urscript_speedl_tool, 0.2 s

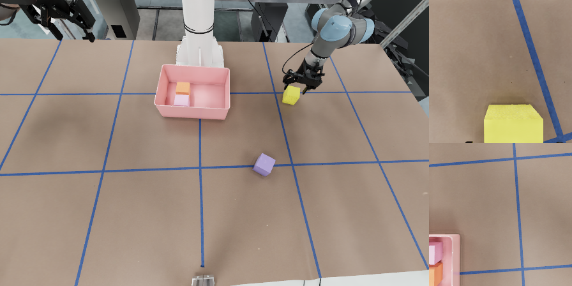R -378 342 473, 0 100 0, -100 0 2, 88. L 421 637 580, 1 100 0, -96 0 27, 87. Camera 698, 4 91 41, 100 -5 0

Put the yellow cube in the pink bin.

speedl(in_tool([0.000, 0.000, 0.000, 0.00, 0.00, 0.00]), a=5) # right
rq_move(0) # right
speedl(in_tool([0.000, 0.001, 0.012, 0.00, 0.00, 0.00]), a=5) # left
rq_move(1) # left
